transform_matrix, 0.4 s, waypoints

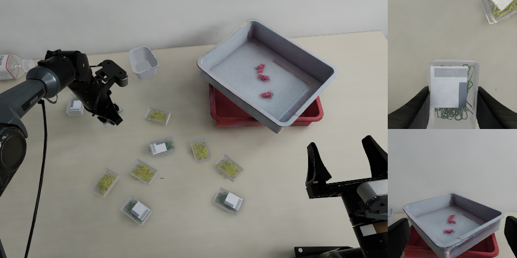R 189 -295 259, 100 3 3, 3 -100 0, 100. L 432 173 66, 8 -12 -99, -76 -64 2, 42. Camera -3 -4 721, 49 -6 -87, -11 -99 1
right matrix: -0.032 0.027 0.999 0.189 -0.005 -1.000 0.027 -0.295 0.999 -0.004 0.033 0.259; gripper: 0.100
left matrix: 0.640 -0.764 0.079 0.432 -0.754 -0.645 -0.124 0.173 0.146 0.020 -0.989 0.066; gripper: 0.042

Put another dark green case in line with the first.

right matrix: -0.033 0.027 0.999 0.189 -0.004 -1.000 0.027 -0.295 0.999 -0.003 0.033 0.259
left matrix: 0.930 -0.340 0.138 0.433 -0.335 -0.941 -0.058 0.234 0.150 0.008 -0.989 0.064; gripper: 0.000
